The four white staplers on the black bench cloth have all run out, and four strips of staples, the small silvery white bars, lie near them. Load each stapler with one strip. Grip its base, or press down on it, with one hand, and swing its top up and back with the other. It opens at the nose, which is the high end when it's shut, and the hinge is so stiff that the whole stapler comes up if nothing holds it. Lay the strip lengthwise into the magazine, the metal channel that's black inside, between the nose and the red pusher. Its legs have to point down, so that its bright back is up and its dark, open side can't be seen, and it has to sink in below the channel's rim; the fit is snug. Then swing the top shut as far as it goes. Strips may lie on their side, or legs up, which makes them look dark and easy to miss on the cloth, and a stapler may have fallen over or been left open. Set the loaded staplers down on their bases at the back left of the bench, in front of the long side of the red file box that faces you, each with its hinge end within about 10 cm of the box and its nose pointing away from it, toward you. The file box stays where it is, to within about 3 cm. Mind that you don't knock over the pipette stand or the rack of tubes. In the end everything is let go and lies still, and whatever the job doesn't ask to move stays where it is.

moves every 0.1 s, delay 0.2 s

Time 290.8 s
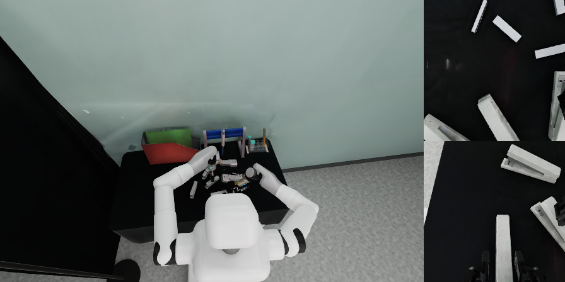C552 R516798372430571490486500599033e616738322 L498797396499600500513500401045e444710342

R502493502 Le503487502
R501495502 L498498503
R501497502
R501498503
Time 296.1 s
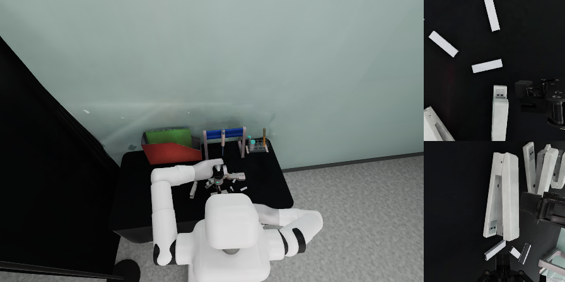C552 R529802370477568570479427565000e620743310 L508796372500600500515500401045e443697343

R497505504e496509493
R497504504e496510492
R498506503
R498506504
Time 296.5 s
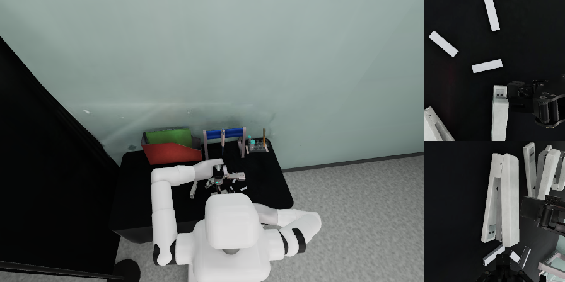C552 R528803372477568570478427565000e618745309 L508796372500600500515500401045e443697343

R498505504
R498505504
R498505504e495508493
R498505504e495509491
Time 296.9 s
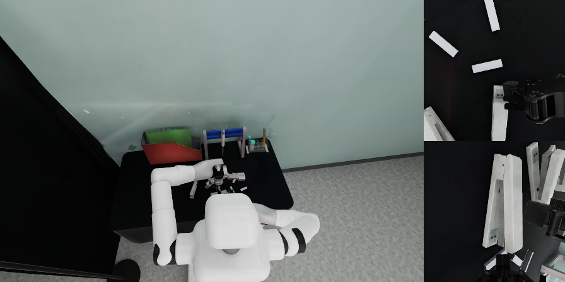C552 R528805374478568569479427565000e617747308 L508796372500600500515500401045e443697343

R498506503
R498505504
R498504504
R498504502
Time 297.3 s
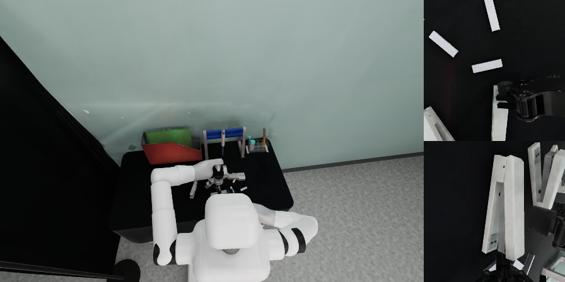C552 R527807375478568569479427565000e616750306 L508796372500600500515500401045e443697343

R499503501e497506492
R499503499e497507490
R500504498
R500504499
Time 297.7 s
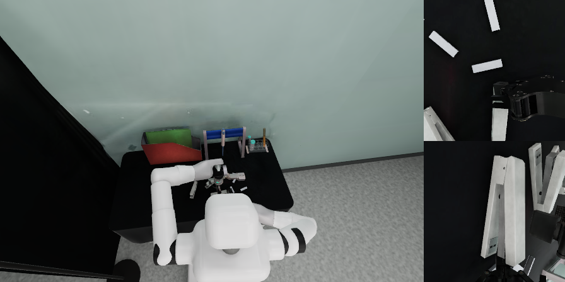C552 R526808376477568570479427565000e615751305 L508796372500600500515500401045e443697343

R500503500
R500502500
R499502500
R499503500e497506492
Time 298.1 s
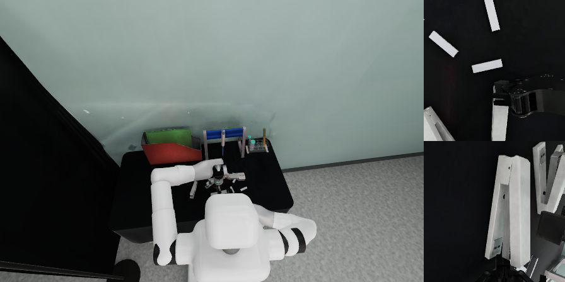C552 R527810376478568569479427565000e614752303 L508796372500600500515500401045e443697343

R499503499e496507490
R500504498
R500503499
R500504499
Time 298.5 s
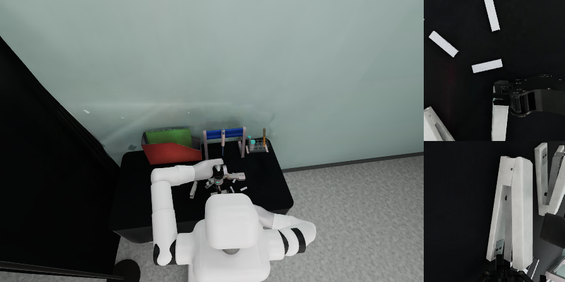C552 R526810376477568570479427565000e613753301 L508796372500600500515500401045e443697343

R500505499
R500500500500500500500
R500500500
hold
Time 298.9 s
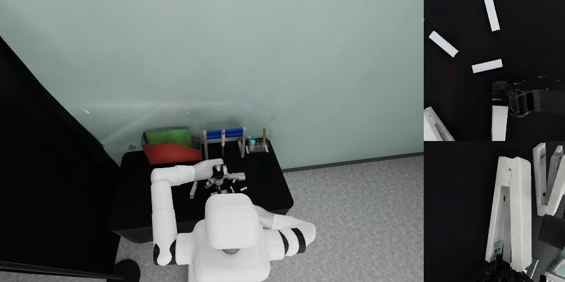C552 R526810376477567570479426564000e613754301 L508796372500600500515500401045e443697343

hold
R501497498 L507504500
R503494497 L515509500
R501496500 L523516498e527505503
R499501503 L525520498499501500500e532506503
R498504503 L514519500
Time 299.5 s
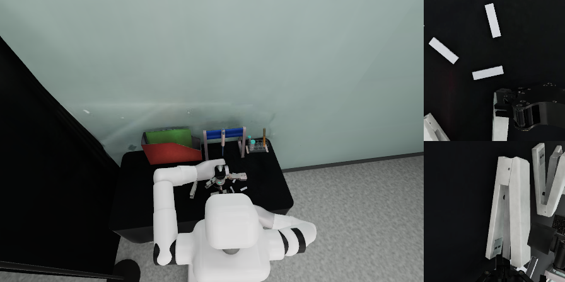C552 R526809376477568570479427565000e614754301 L513799372501600500515500401045e447699344

R498504501e496505493 L504518500
R499502500e497504493 L499511500500500501460
R500502499 L499505499500500500460
L500501499500500500468
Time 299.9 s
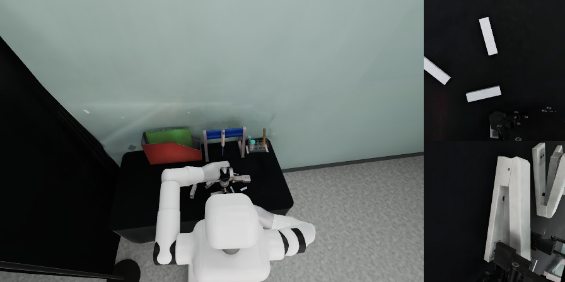C552 R526810376477568570479426564000e613754300 L517805372500600500514500401033e454701344

L500501498499500500481
L500501498499500500481
L500501498500500500481
hold
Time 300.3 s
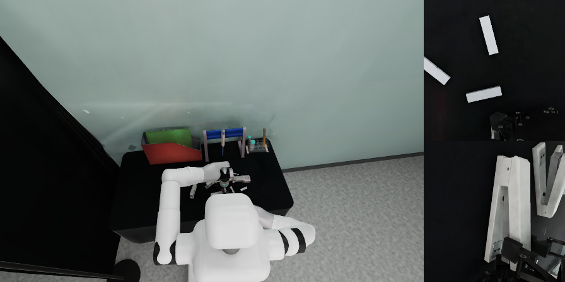C552 R526810377477567570479426564000e613755299 L517805373500600500514500401020e454701344

hold
hold
hold
hold
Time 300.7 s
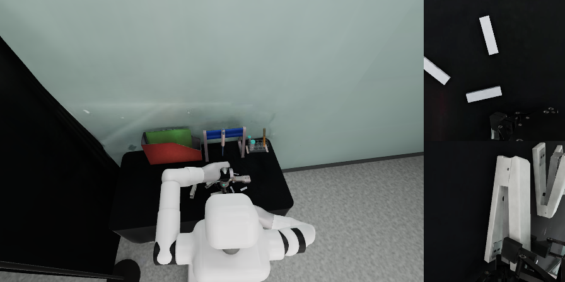C552 R526810377477567570479426564000e613755299 L517805373500600501514501401020e451701344

hold
L499496499500500492490
L498492498501500484490
L495488498501500480490
L494488498501500480490e452495490
L493489498501499481490e455497487
L492489498501500482490
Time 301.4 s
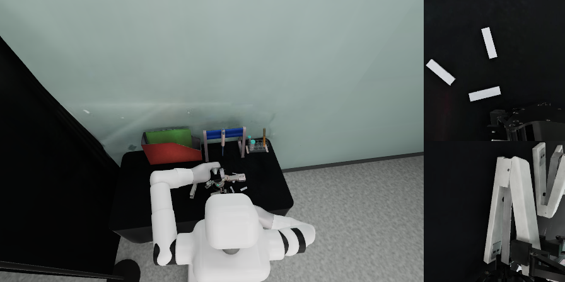C552 R526810377477567570479426564000e613755299 L516802372525597504513501401020e436702341

Re498503493 L491490498501500481490
Re498504493 L490491498501499481490
L490492498501499481490
L489493498501499481490
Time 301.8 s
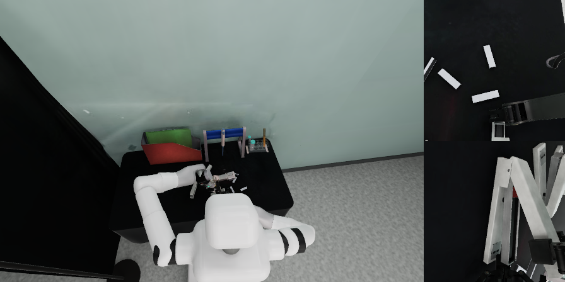C552 R526810377477568570479426564000e612755298 L514797372550586507513501401020e420703334

L488494498501499481490
L488495498501500481490
L488496498501500482490
L487497497501499482490
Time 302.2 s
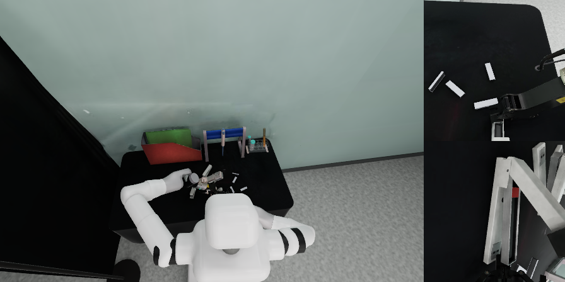C552 R526810377477567570479426564000e612756298 L510794372572569510513501401020e409707325

L487498497501499482490e485521480
L487500498501500481490e490523483
Re498503493 L491502498500500489490
Re498504493 L492503498500499491490
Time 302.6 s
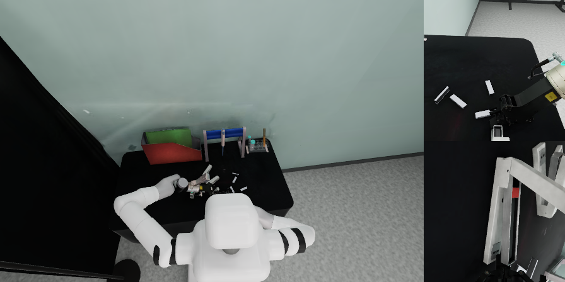C552 R526810377477567570479426564000e612756297 L506791371588546512513501401020e404713318

L491502498501500490490
L490503498500500489490
L491504498500500490490
L492504499501500490490
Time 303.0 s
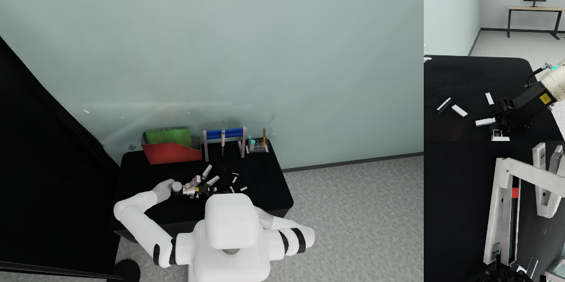C552 R526810376477568570479426564000e611756296 L503791370594532513514500401020e403719315

L492505499501500489490
L494505499500500493490
L498506499
L499506499
